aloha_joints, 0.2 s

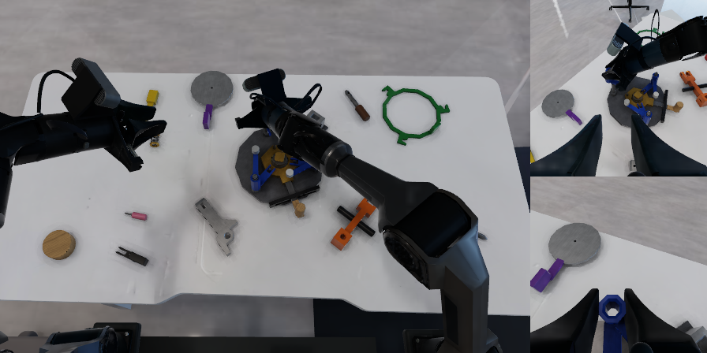R joints 39 123 -93 -44 20 54, 484 25 131, 72 30 -63, 37 -93 -1, 20. L joints 7 73 -68 -52 64 72, 323 188 320, 51 -64 -57, -78 -62 0, 24. Camera 2 1 852, 40 2 -92, 2 -100 -1
[0.115, 1.280, -1.188, -0.908, 1.116, 1.254, 0.24, 0.681, 2.154, -1.618, -0.772, 0.355, 0.938, 0.20]

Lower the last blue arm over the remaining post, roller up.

[0.115, 1.280, -1.188, -0.908, 1.116, 1.254, 0.25, 0.682, 2.194, -1.592, -0.809, 0.346, 0.984, 0.00]
